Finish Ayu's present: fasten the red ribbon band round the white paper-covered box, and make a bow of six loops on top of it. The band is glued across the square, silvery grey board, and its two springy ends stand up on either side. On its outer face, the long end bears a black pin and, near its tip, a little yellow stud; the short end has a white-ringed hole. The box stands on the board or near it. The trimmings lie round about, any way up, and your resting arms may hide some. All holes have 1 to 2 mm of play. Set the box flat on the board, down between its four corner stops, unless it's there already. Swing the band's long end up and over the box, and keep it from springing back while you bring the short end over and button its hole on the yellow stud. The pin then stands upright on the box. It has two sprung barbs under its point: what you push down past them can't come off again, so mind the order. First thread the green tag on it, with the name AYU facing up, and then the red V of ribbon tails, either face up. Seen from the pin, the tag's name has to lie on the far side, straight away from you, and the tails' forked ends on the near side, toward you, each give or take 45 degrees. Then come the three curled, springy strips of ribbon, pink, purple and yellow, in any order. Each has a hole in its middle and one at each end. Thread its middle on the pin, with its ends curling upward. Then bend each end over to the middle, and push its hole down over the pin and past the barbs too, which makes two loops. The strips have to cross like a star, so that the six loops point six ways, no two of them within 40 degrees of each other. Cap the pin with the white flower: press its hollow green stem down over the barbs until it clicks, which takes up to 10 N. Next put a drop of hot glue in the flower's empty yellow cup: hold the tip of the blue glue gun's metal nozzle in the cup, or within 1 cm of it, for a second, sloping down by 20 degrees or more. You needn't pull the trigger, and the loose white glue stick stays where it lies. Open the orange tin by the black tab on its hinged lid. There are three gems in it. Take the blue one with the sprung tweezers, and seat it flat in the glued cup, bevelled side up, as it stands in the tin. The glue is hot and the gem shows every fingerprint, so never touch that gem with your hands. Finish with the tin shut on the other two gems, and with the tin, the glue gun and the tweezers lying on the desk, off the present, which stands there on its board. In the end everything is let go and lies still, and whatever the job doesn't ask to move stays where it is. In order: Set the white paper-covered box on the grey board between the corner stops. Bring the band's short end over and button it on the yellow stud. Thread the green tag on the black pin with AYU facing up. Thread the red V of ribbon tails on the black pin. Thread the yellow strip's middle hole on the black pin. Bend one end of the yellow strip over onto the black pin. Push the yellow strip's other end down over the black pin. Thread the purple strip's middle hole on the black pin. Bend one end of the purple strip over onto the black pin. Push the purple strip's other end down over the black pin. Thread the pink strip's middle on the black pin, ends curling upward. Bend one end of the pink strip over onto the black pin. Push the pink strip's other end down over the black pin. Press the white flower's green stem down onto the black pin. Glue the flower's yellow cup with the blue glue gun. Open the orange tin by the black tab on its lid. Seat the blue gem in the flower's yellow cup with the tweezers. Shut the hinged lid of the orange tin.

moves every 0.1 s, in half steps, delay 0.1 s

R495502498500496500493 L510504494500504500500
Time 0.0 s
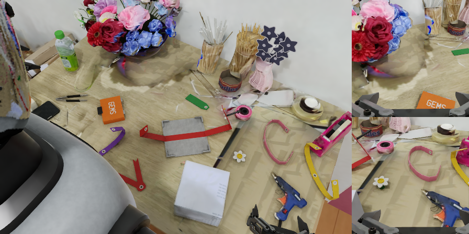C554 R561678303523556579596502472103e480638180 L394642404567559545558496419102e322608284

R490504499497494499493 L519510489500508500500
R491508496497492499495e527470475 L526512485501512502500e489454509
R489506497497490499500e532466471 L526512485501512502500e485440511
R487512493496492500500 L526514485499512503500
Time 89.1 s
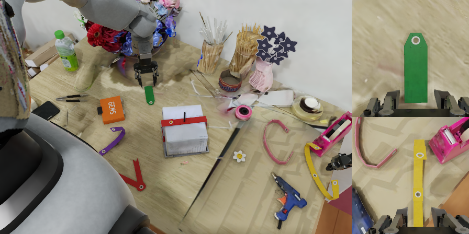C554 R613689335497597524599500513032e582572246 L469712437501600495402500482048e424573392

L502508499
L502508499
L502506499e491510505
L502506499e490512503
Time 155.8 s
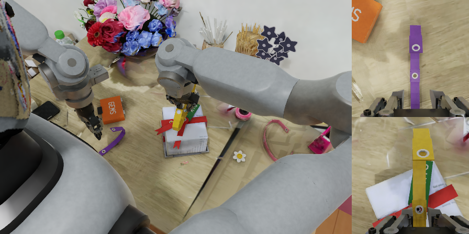C554 R505675380510595529594500467020e567584302 L434688364500600500567500426035e372547379

R496510498
R496512498
R498514497
R499516498
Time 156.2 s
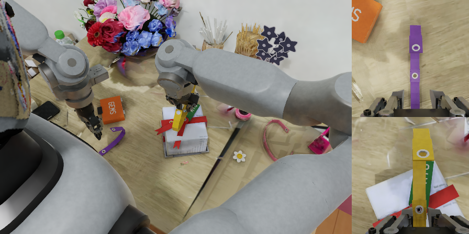C554 R505676380510595529595500468020e567585302 L434688364500600500567500426035e372547379

R499518498
R499518498
R498518497
R499516498
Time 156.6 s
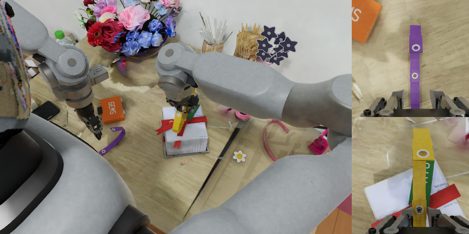C554 R505678380510595529595500468020e567586303 L434688364500600500567500426035e372547379

R499516498e502520499
R499518498e502520499
R498514497
R499514498
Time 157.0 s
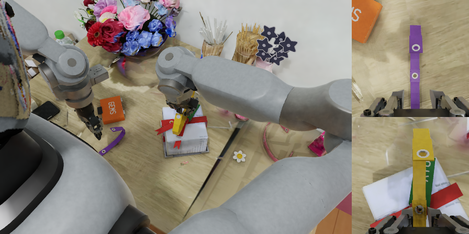C554 R505681380510595529595500468020e567589303 L434688364500600500567500426035e372547379

R499516498
R499516498
R499516498
R499516498
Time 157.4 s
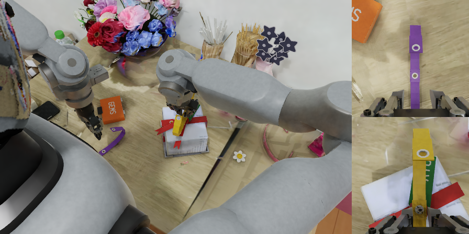C554 R505683380510595529595500468020e567590303 L434688364500600500567500426035e372547379

R499516498
R499510498
R499506498
R497504499
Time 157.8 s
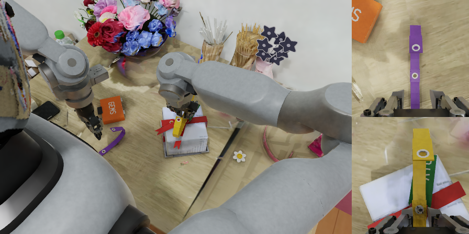C554 R505684380510595529595500468020e567591303 L434688364500600500567500426035e372547379

R497504499
R499504498
hold
hold
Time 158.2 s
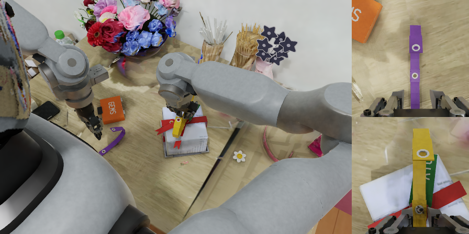C554 R505685380510595529595500467020e567591303 L434688364500600500567500426035e372547379

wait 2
R500500500500500500514
R500500500500500500511
R500500500500500500508
hold
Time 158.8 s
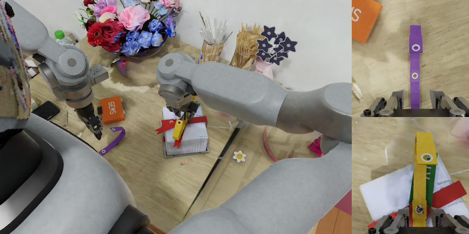C554 R505685380510595529595500467029e567591303 L434688364500600500567500426035e372547379

hold
hold
hold
R497482495
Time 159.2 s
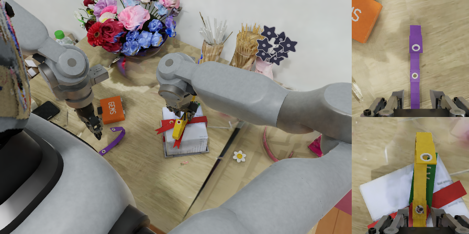C554 R505685380510595529595500467029e567590303 L434688364500600500567500426035e372547379

R496462489
R493430483506500499500
R490410478512500498500
R486406471514498497500
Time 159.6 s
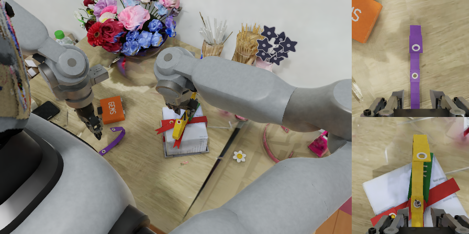C554 R504674376511594532594500466029e568586300 L434688364500600500567500426035e372547379

R484410468514498497500
R481434454516498496516
R477456444519498494516
R479478447513496495511
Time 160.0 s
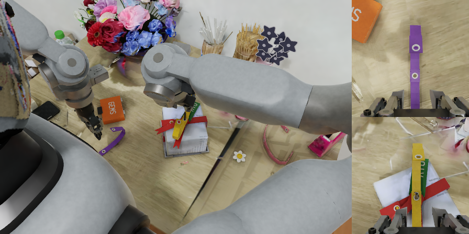C554 R502661370514590541594501466038e570579297 L434688364500600500567500426035e372547379

R482492453510496494520e497466495
R489500460510498494518e492460502
R486502462509496495513
R489502469505498497500
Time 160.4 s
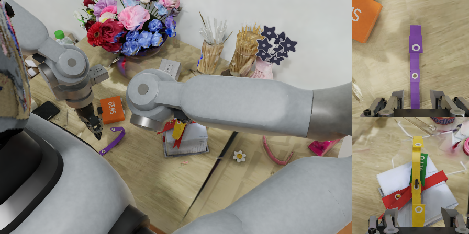C554 R498659361517585550594501467061e570574296 L434688364500600500567500426035e372547379

R491502473503498498500e488464507
R493502479503498498500e483454507
R496500484504498495500
R495500487
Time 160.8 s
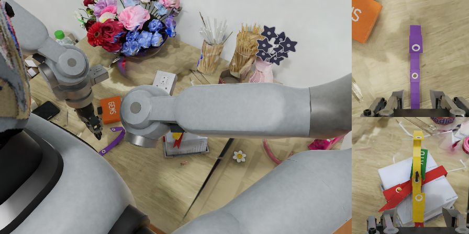C554 R497660357518583552594501467061e568569297 L434688364500600500567500426035e372547379

R496500484503500498500
R497500486e483464507
R496504484502498499500e480458509
R502498495
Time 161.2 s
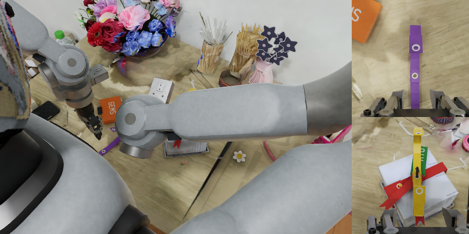C554 R496660354518582554594501467061e566566298 L434688364500600500567500426035e372547379

R500500496
hold
hold
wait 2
R506514519513500495484
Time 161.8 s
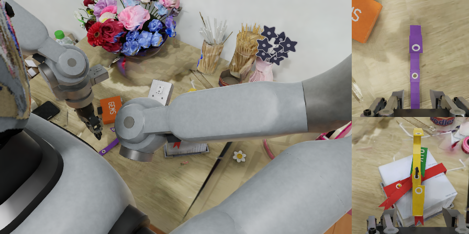C554 R496660354518582554595501467061e564564300 L434688364500600500567500426035e372547379

R515530540526500492484
R518544531520500491477
R517544530517500493485e473518541
R515534526509500495491
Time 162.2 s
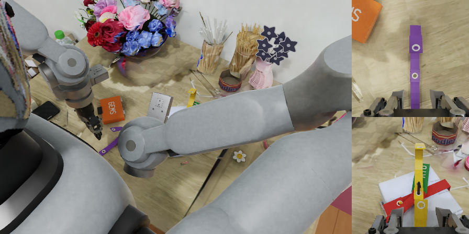C554 R498665363521570569595502468037e561566305 L434688364500600500567500426035e372547379

R513528518
R506512515
R503506505e506516499
R500502500500500500477e508514498
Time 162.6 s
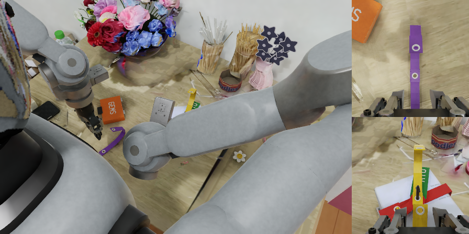C554 R500669365522569569595501468035e560567307 L434688364500600500567500426035e372547379

R501500502500502500477
R501498502500500500484
R499498503500500500493
R501500502500502500493
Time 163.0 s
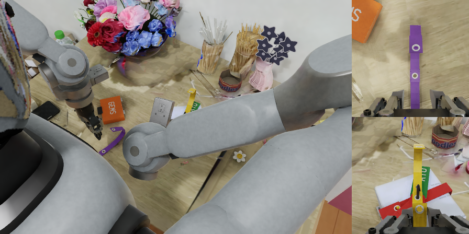C554 R500669365522569568595501468019e560569307 L434688364500600500567500426035e372547379

R501500502500500500493
R503506514487500505490
R510510526471500510490
R517500546470502512490
